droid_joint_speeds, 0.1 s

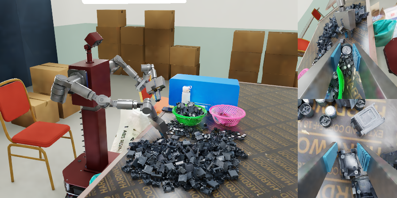R joints -23 93 53 -25 47 66 -35, 596 -100 23, 28 33 -90, 76 -65 0, 38. L joints -131 -75 132 -116 -47 75 37, 482 98 206, 39 -71 -58, -86 -6 -51, 23. Camera 1034 -1616 863, -32 88 -34, 94 34 0

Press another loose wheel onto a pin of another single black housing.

[-0.02, -0.08, -0.20, -0.61, 0.05, 0.32, 0.47, 1.00, 0.00, 0.00, 0.00, 0.00, 0.00, 0.00, 0.00, 1.00]
